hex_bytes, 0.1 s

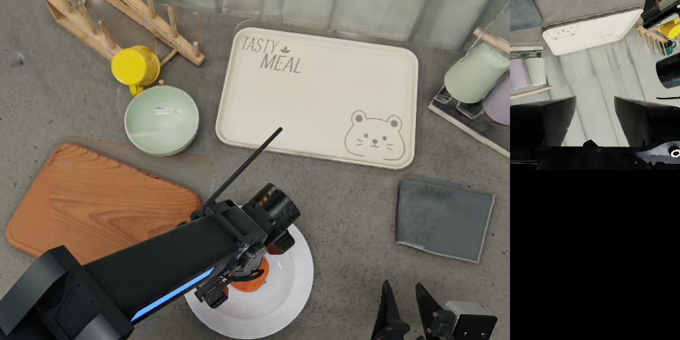R 183 611 76, -9 35 93, -96 -29 1, 44. L -14 794 138, 6 100 3, -79 7 -61, 86. Camera 862, 0 93 36, 100 0 0

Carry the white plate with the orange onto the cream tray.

8D281889F7B88EA9097DB7C58366FD8177B18D4000
